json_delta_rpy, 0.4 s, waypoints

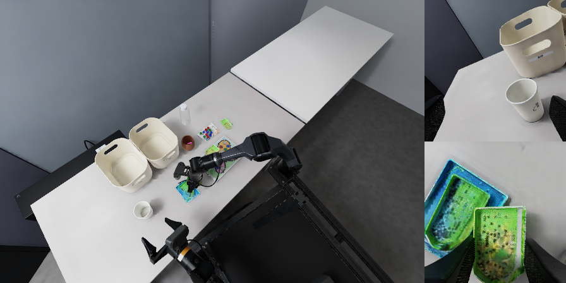R 278 86 45, 14 8 -99, 47 -88 0, 47. L 180 337 198, 97 18 -18, 8 -87 -48, 100. Camera -7 246 972, 36 -36 -86, -70 -72 1

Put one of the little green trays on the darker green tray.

{"right": {"position": {"x": -2.6, "y": 33.3, "z": 2.6}, "rotation": {"roll": -0.2, "pitch": 0.2, "yaw": 5.6}, "grip": 0.41}}
